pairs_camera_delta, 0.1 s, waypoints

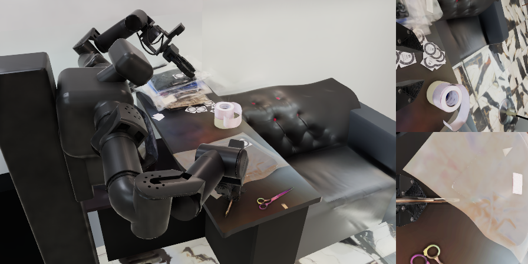R 119 223 1173, 17 47 87, 94 19 -29, 7. L -27 -275 1585, 70 61 36, -4 54 -84, 45. Camera 844, 0 -84 -54

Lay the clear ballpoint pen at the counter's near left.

R: position x=-10 y=+11 z=-17 rotation rx=-0.4 ry=-0.1 rz=+0.4 grip=-7 | L: position x=-1 y=+0 z=-1 rotation rx=+0.0 ry=+0.1 rz=+0.0 grip=+1
